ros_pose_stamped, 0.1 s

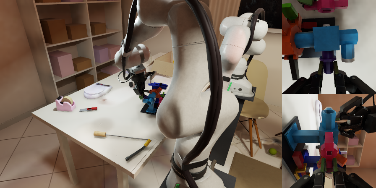R 301 76 101, 100 -6 -1, 1 3 100, 13. L 421 136 107, -22 -7 -97, -23 97 -2, 18. Camera -104 936 642, 49 -73 -48, -83 -55 -1
right_pose: {position: {x: 0.3008, y: 0.0764, z: 0.1013}, orientation: {x: 0.508, y: 0.496, z: 0.475, w: 0.520}}
right_gripper: {position: 0.0126}
left_pose: {position: {x: 0.4214, y: 0.1365, z: 0.1066}, orientation: {x: 0.115, y: -0.986, z: 0.021, w: 0.115}}
left_gripper: {position: 0.0183}

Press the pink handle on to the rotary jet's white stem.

right_pose: {position: {x: 0.3009, y: 0.0762, z: 0.1015}, orientation: {x: 0.508, y: 0.496, z: 0.475, w: 0.520}}
right_gripper: {position: 0.0004}
left_pose: {position: {x: 0.4039, y: 0.1320, z: 0.1049}, orientation: {x: 0.125, y: -0.984, z: 0.014, w: 0.129}}
left_gripper: {position: 0.0000}
